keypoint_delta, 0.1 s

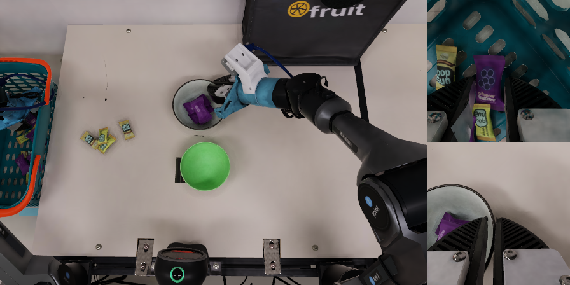R -1 645 320, -65 65 39, 63 18 76, 7. L -545 829 310, -16 98 13, 66 0 75, 30. Camera 847, -1 96 27, 100 1 0

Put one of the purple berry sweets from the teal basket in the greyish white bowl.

R500500500504501505495499495 L504483496482500477521501521
